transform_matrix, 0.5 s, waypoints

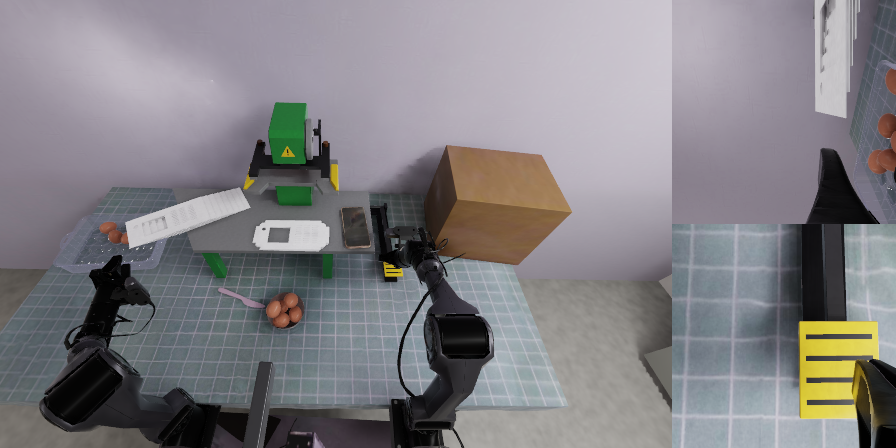R 416 -285 117, 45 1 -89, 2 -100 0, 0. L 329 497 212, 98 18 -3, -3 0 -100, 35. Camera -69 -65 893, 63 -2 -78, 0 -100 3
right matrix: 0.892 0.020 0.451 0.416 0.016 -1.000 0.013 -0.285 0.451 -0.004 -0.892 0.117; gripper: 0.000
left matrix: 0.176 -0.029 0.984 0.329 -0.984 -0.002 0.176 0.497 -0.003 -1.000 -0.029 0.212; gripper: 0.035

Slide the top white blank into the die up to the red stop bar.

right matrix: 0.894 0.016 0.447 0.417 0.013 -1.000 0.010 -0.287 0.447 -0.003 -0.895 0.117
left matrix: 0.174 -0.023 0.985 0.329 -0.985 -0.007 0.173 0.498 0.003 -1.000 -0.024 0.213; gripper: 0.033
